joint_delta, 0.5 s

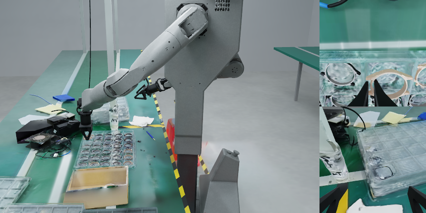R joints 46 -5 -3 122 -6 -9 0, 335 -253 176, 92 0 -40, -1 -100 0, 89. L joints 51 31 -87 -70 134 32 -57, 571 130 38, 0 0 -100, 16 -99 0, 7. Torso joints -157. Base. Camera 33 1865 875, 7 -94 -34, -100 -7 0

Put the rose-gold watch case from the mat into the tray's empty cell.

L485487516525472512514493 B500500500
